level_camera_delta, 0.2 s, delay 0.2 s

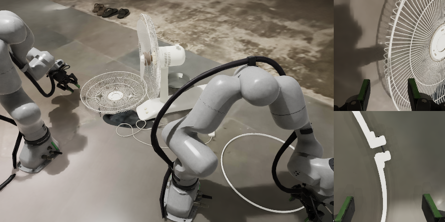R 589 993 417, 0 100 0, 30 0 -96, 90. L -617 908 1195, 52 85 9, 84 -52 15, 54. Camera 1008, 0 68 73, 100 0 0

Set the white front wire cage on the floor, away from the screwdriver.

R499500501501500500501 L504507501500500500499
